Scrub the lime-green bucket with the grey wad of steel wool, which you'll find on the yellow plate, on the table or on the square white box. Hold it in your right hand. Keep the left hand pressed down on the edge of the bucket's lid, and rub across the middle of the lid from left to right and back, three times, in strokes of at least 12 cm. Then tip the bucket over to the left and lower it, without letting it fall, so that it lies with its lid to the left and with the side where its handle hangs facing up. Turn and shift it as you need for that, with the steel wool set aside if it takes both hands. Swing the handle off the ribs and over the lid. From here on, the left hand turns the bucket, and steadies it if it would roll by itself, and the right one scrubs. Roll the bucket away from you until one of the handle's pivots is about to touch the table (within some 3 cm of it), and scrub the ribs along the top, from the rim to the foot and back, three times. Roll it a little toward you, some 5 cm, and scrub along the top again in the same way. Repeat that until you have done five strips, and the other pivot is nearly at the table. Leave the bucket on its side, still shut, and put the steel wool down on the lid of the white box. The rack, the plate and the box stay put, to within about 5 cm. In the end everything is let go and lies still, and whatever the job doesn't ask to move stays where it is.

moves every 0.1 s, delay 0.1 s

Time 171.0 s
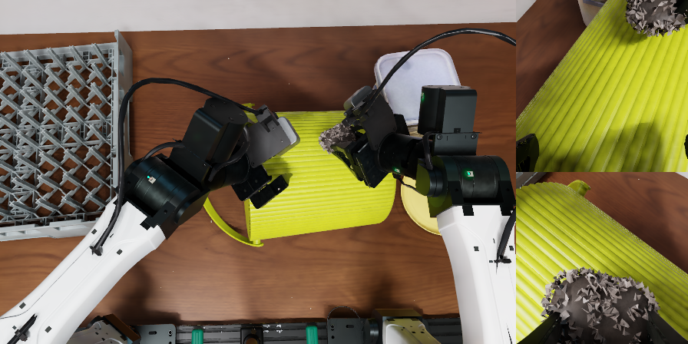C571 R534653316445569548571507571044 L507655311559569542552508415090

hold
hold
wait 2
R487499500500498500500 L486499504495500500500
R474498499501496500500 L472497507491500500500
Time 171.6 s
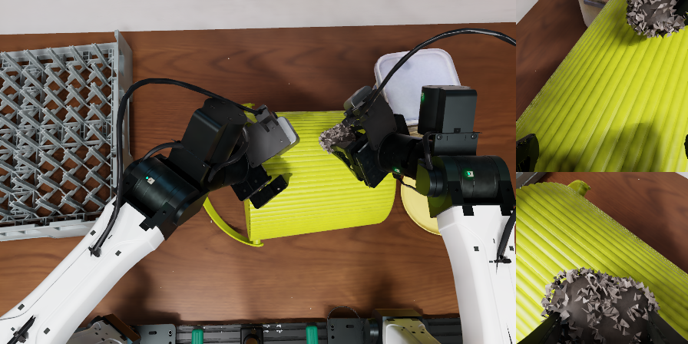C571 R534653316445569548570507571044 L506656310558570541552506415090

R466497498501495500500 L463492512488501499500
R477497500 L477492510493504497500
R477499502500499500500 L481495509493506497500
R472499503501499499500 L477502508488507498500
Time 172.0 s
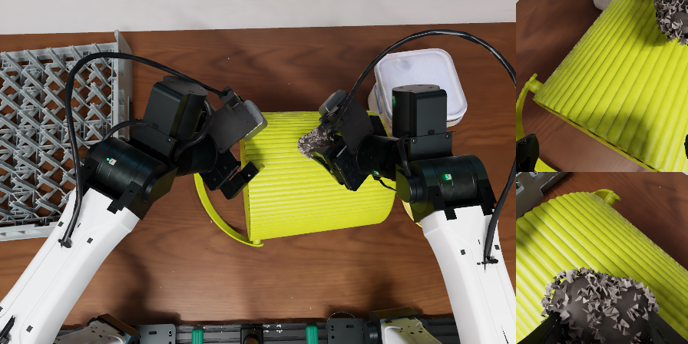C571 R524653314441568544564506576044 L494652312557574536556497417090

R463500502501497499500 L468502513486506498500
R476502504 L481502513491506497500
R475507506499500499500 L482502512492507496500
R470510507499499499500 L476502511489507497500
